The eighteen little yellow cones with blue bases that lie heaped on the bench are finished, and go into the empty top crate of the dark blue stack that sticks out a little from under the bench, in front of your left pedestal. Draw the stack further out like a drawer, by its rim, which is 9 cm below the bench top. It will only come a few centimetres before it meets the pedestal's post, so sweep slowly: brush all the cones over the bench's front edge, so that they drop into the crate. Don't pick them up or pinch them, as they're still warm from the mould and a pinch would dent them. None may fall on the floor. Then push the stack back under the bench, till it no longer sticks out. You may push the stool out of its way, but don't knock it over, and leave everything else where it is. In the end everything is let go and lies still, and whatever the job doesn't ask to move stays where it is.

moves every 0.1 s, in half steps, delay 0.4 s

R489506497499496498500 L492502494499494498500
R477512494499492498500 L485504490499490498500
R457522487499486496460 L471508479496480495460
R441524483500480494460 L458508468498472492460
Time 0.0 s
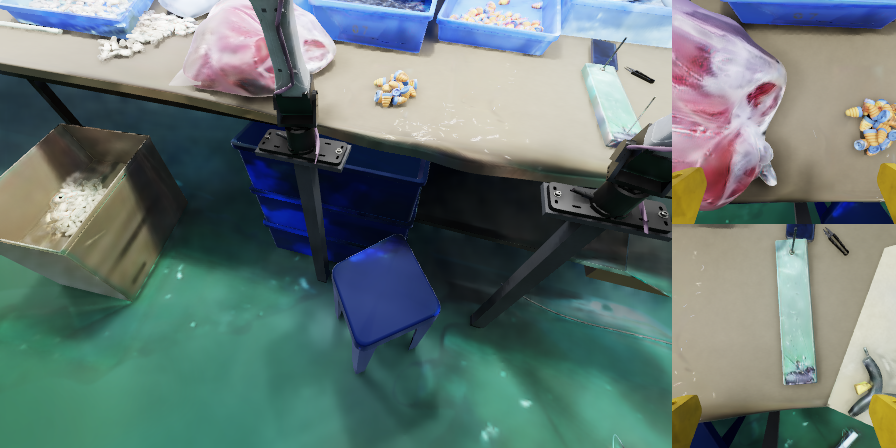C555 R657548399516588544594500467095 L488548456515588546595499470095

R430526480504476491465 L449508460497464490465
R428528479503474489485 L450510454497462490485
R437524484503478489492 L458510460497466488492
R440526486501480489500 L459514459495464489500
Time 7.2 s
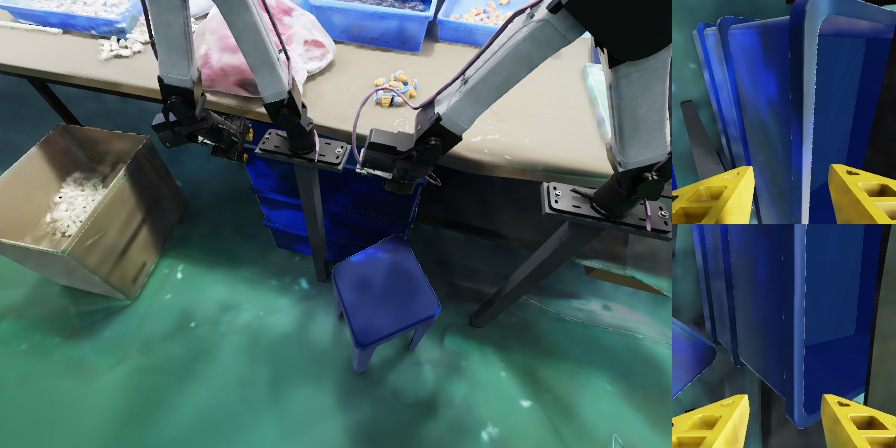C555 R531638379495581559527444579041 L438637408518583553527444578041

hold
R503516510 L500512508
R505530519 L503526518
R512552534 L507548531
R515566546 L506566542
R517552537 L496552530501496504500
R514550534 L483548530500494508500
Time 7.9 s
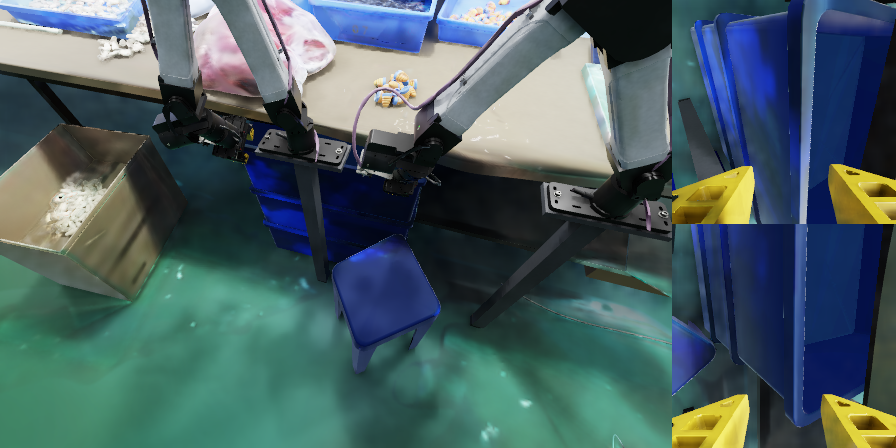C555 R532640379496581559525444579041 L439638409519583553527444578041

R507548531497498505500 L476548532501492512500
R502546529498498507500 L482550532501494510500
R507546525 L489544528502494508500
R507530517497500505500 L479530521501492510500
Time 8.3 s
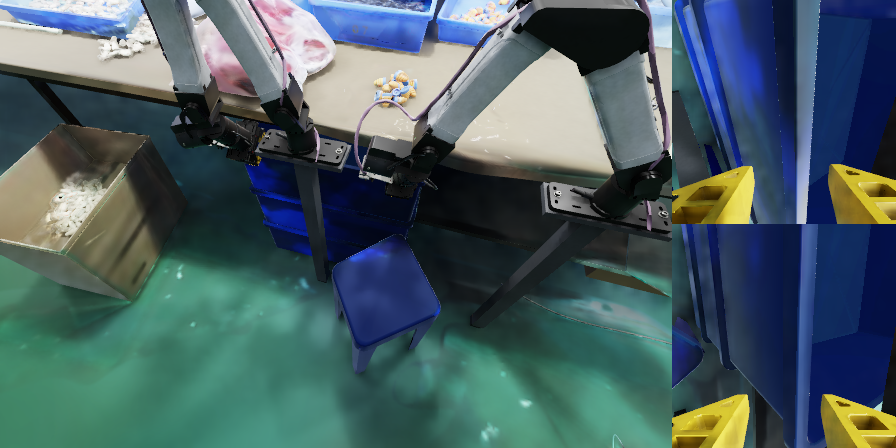C555 R535648385499580559525443578041 L443646414523582552526443578041

R503520510495498505500 L477520515501494510500
R501512504495498505467 L480512512502496508466
R504510501495500504467 L485510506501496504466
R505514495492500502483 L488510501499496504484
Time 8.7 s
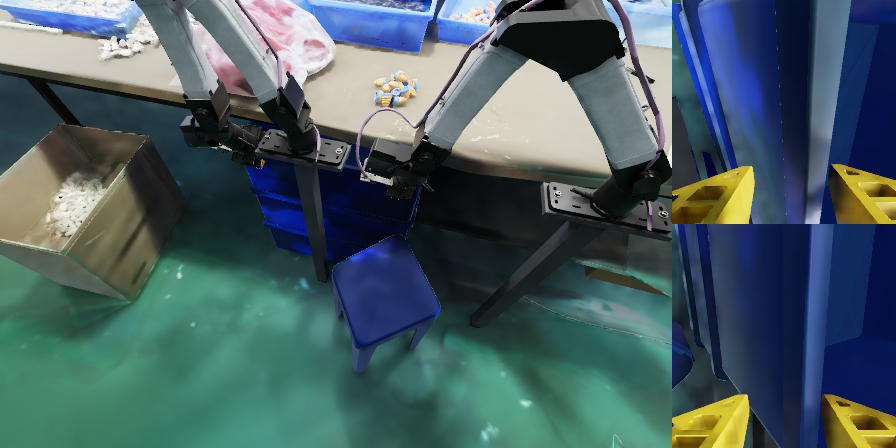C555 R535655389498580560525442578041 L444652418521583552526444578041

R506518490488500503488 L488514493493498506489
R506518490488498503488 L488514493493500506489
R505516488490498503488 L490514493493498506489
R501502483490498503490 L490500493493498504490
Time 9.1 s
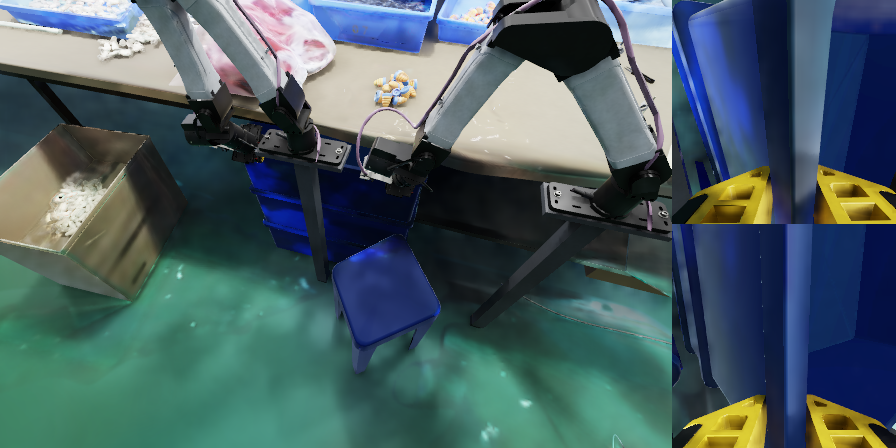C555 R535654391497578562526440576020 L443652420520581555526441577019

R500490479490498503490 L490486493493498504490
R498480469487498504490 L489478491489498505490
R495472460483500505490 L487470489488498508490
R489472447479500508490 L486470487488500508490
R483474440479500508490 L483470492494500508490
R478474436480502510490 L481472497500500508490
R475472432480500510490 L480472502504500507490
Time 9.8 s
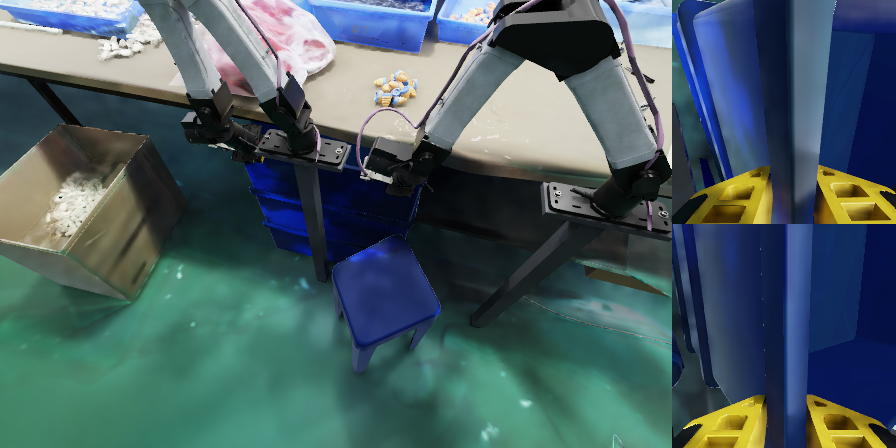C555 R536654390497579561525442577020 L443652418519585550526447581019

R472472429478500510490 L480472502504500507490
R468472422476500511490 L477470498505500509490
R464472417475500513490 L474472497505500509490
R463472415473498514490 L474472497505498509490
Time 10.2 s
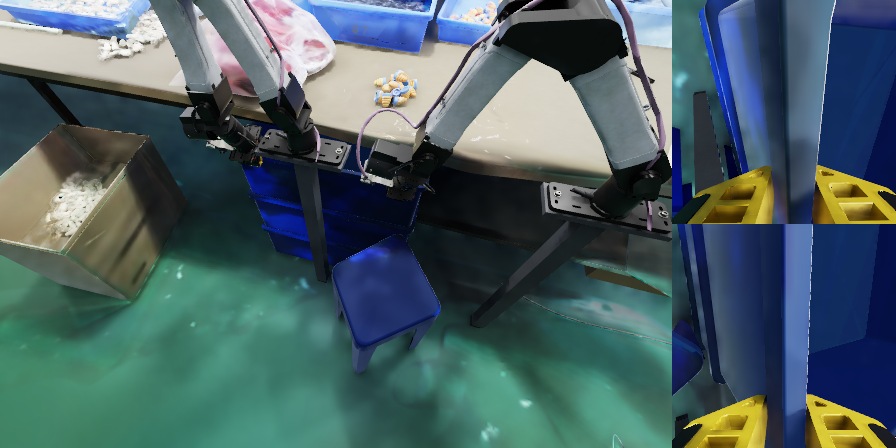C555 R535654386497582557526446580019 L443652413518590539528457586018

R463472419475498513490 L473472501508498508490
R461472422479498512490 L474472503512498507490
R464476431480496512490 L474474510514498506490
R467480441482496511490 L475478515516498506490
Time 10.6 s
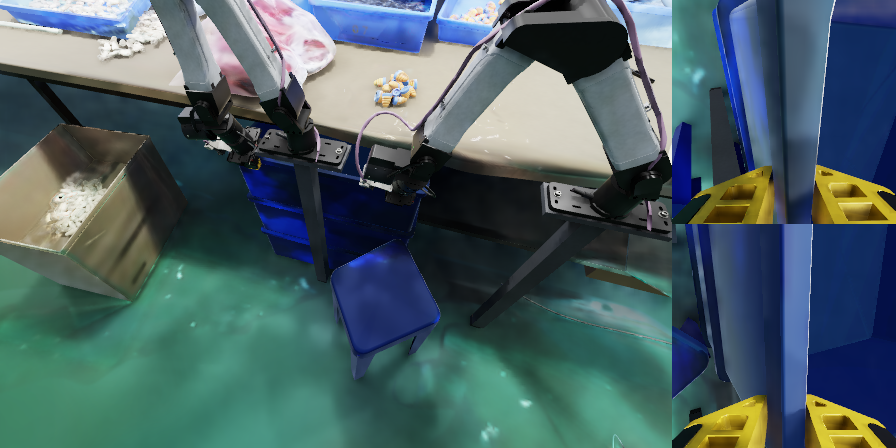C555 R534654380497584553528449582019 L442652409516593533529463588018

R469484457484496511490 L475482522518496505490
R472486460484496511490 L475486522518496503490
R473490464484494511490 L475490522518496503490
R474494468484494511490 L475492522518496503490
